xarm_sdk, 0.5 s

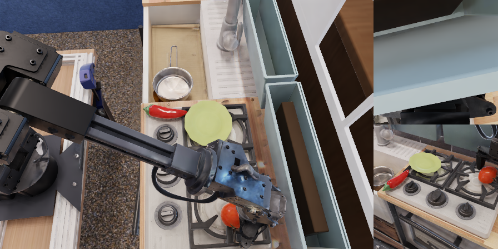R 367 -109 44, 7 -2 -100, -22 -97 0, 56. Camera 272 -171 515, 3 45 -89, 100 -7 0
arm.set_servo_cartesian([366.6, -109.2, 43.8, 180.0, -4.0, -12.8])
arm.set_gripper_position(850)

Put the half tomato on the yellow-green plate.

arm.set_servo_cartesian([364.9, -106.6, 33.5, 180.0, -3.2, -11.9])
arm.set_gripper_position(421)
